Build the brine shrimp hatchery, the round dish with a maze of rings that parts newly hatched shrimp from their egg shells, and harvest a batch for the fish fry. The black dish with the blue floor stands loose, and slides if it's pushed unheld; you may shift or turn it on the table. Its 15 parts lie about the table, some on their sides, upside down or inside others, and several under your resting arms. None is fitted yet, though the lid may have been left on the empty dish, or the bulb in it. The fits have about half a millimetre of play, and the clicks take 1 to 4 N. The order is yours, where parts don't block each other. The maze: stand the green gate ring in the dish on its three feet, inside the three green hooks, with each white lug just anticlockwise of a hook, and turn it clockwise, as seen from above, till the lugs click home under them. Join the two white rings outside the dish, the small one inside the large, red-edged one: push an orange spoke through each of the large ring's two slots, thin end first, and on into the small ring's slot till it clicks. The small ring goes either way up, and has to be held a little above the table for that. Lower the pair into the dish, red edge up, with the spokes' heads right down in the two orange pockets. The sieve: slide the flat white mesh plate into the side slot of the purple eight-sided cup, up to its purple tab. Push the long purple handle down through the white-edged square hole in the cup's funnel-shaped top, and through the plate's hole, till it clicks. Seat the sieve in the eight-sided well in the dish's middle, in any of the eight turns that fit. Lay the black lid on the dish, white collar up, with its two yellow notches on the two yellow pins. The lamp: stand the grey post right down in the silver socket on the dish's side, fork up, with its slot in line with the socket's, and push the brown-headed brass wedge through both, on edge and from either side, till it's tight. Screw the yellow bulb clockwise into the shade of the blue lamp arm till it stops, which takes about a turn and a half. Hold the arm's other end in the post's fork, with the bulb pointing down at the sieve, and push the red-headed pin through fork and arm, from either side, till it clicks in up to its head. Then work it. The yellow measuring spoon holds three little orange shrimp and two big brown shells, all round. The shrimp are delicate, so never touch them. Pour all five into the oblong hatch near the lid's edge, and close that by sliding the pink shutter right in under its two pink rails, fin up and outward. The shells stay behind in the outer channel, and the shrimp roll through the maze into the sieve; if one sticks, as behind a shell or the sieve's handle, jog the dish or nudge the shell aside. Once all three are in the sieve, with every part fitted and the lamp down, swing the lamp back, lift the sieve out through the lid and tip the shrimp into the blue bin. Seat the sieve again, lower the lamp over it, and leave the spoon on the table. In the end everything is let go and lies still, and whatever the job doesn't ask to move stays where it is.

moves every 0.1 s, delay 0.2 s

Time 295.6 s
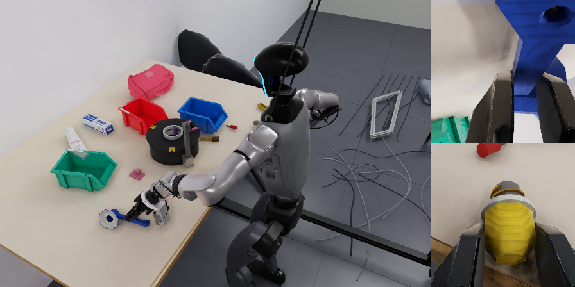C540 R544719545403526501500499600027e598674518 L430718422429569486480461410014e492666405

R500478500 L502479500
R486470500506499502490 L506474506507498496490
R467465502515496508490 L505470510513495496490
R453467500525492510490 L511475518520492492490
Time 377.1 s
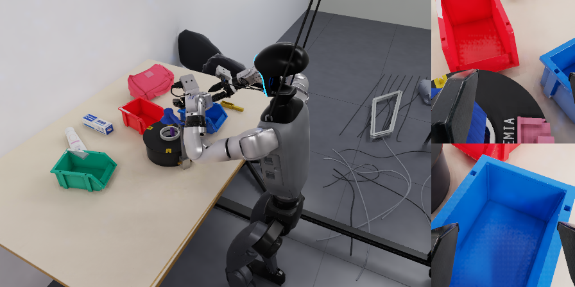C540 R490689551412548499497496600059e571664538 L466673520450544575584506553055e485674452

R483495482502492497500 L501495499501503498500
R484495483502493496500 L500496498501503498500
R481492478503491496500 L497497496501503497500
R474485472504488497500 L494496493501503497500
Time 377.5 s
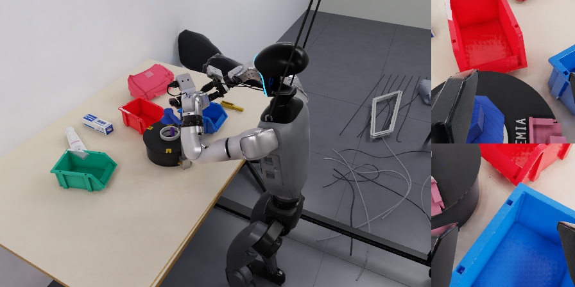C540 R483685542415551489484494599059e563664539 L463671518450544574584505554055e483672451

R484493482503492497500 L499497497501503498500
R485493483503493496500 L499499496501503497500
R484491481503493497500 L498500495500502497500
R482487478504492497500 L497502493500502497500
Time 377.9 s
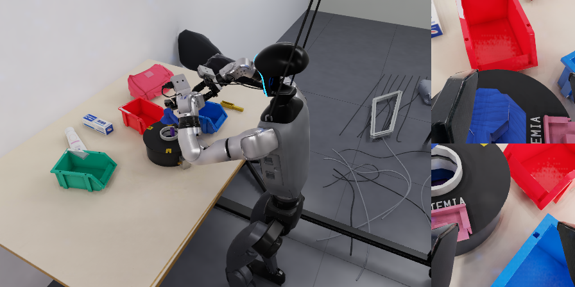C540 R476681534418554480472493596059e555662539 L460670514449545574584505555055e482671448

R486491483504494497500 L498503495500502496500
R488492487503495498500 L500502497501503497500
R490493489503496498500 L501501498501503497500
R491493490503497499500 L502502499500502498500
